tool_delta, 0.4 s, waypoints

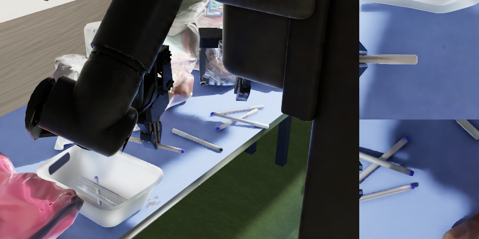R 151 649 1259, -11 98 14, -5 -15 99, 21. L -57 646 1031, 5 99 11, 41 -12 91, 8. Camera 724, 0 50 87, 100 0 0

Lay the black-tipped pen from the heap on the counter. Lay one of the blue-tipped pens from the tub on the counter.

R488517499500501486501 L486547538504498520492
